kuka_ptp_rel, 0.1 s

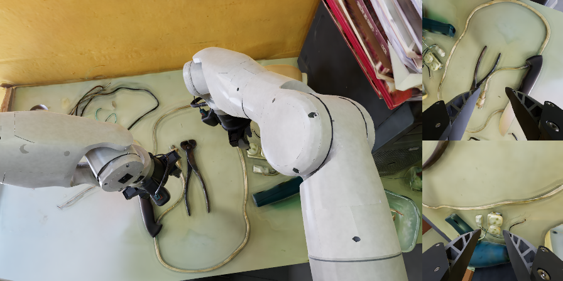R joints 11 -101 -62 -53 54 42 75, 438 -98 77, -21 -43 -88, 98 -6 -21, 44. L joints 144 47 -122 -130 -20 16 -33, 298 105 103, 9 -22 -97, -65 72 -23, 50. Camera 112 -20 799, 40 4 -91, 9 -100 0

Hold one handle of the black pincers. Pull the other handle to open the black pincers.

R: GRIP(44.9)
L: PTP_REL {A1 0.70, A2 4.04, A3 0.15, A4 -0.20, A5 0.39, A6 0.34, A7 1.61}
L: GRIP(50.4)
